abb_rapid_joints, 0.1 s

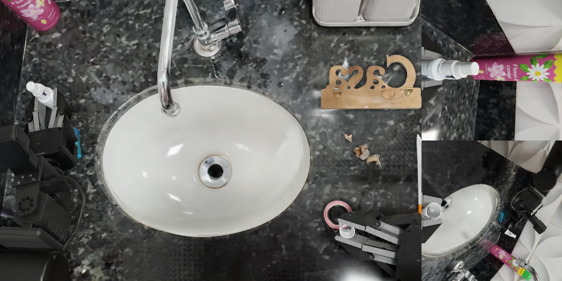R joints 38 -47 11 -131 8 -12 33, 223 -65 80, 30 90 -33, 89 -13 44, 19. L joints 30 24 12 -116 30 15 13, 422 411 35, 93 19 -31, 21 -98 0, 26. Camera 174 -5 859, 21 17 -96, 4 -99 -16
T_ROB_R: MoveAbsJ [38.4,-46.9,10.6,-130.9,8.0,-12.1,33.2], vmax, fine, tool0;
T_ROB_R: g_MoveTo 19.3;
T_ROB_L: MoveAbsJ [30.3,24.0,11.9,-116.4,30.1,14.5,13.2], vmax, fine, tool0;
T_ROB_L: g_MoveTo 26.4;

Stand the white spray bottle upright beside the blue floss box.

T_ROB_R: MoveAbsJ [33.8,-45.4,13.4,-127.9,14.4,-18.2,31.0], vmax, fine, tool0;
T_ROB_R: g_MoveTo 7.3;
T_ROB_L: MoveAbsJ [30.0,24.1,11.9,-116.7,30.2,15.1,13.4], vmax, fine, tool0;
T_ROB_L: g_MoveTo 15.2;
